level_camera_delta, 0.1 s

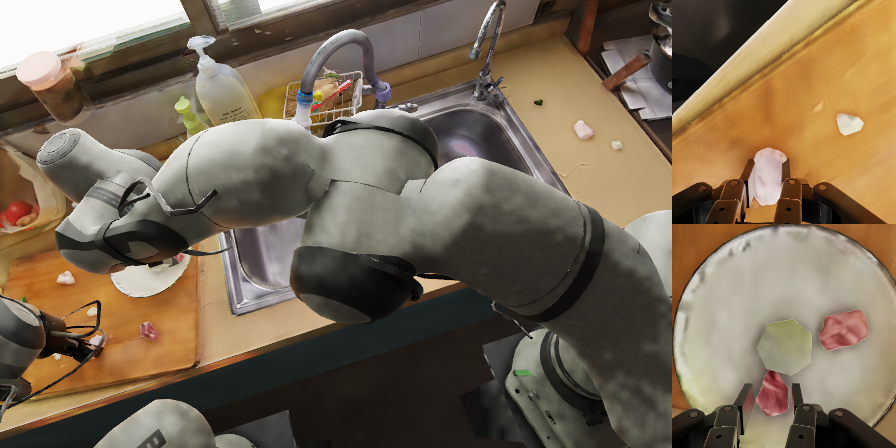R -451 760 330, -4 100 -6, -36 4 93, 36. L -592 778 141, 0 100 0, -90 0 43, 24. Camera 807, -11 89 44, 99 12 0

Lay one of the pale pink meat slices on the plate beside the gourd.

R516475499500500500499 L500500500500500500476
